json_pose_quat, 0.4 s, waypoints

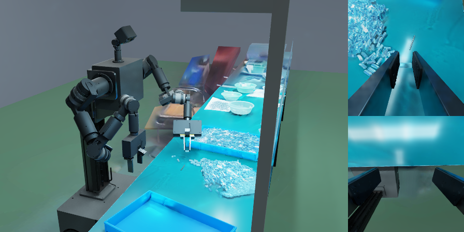R 296 -414 81, 0 -1 -100, -1 -100 1, 86. L 465 -132 69, 22 -67 -71, -95 -30 0, 19. Camera 954 -1675 846, -32 88 -34, 94 34 0
{"right": {"position": [0.296, -0.414, 0.081], "rotation": [0.004, 1.000, -0.005, -0.002], "gripper": 0.086}, "left": {"position": [0.465, -0.132, 0.069], "rotation": [0.224, 0.745, -0.547, 0.309], "gripper": 0.019}}

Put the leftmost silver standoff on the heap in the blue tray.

{"right": {"rotation": [0.003, 1.000, -0.005, -0.002]}, "left": {"position": [0.532, -0.030, 0.078], "rotation": [0.198, 0.808, -0.453, 0.321], "gripper": 0.000}}
